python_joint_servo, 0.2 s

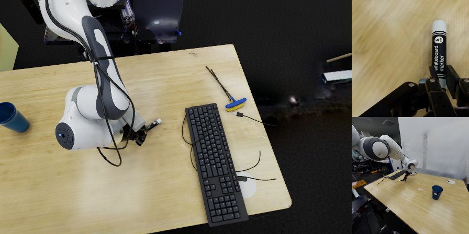R joints 3 73 7 -56 24 105 44, 642 199 26, -39 47 -79, 77 63 -1, 17. Camera 995 311 820, -45 1 -89, 2 100 1
arm.servo_j([0.046, 1.277, 0.125, -0.972, 0.424, 1.839, 0.767])
arm.gripper.move(0.017)

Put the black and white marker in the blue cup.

arm.servo_j([0.047, 1.282, 0.126, -0.973, 0.427, 1.859, 0.767])
arm.gripper.move(0.000)
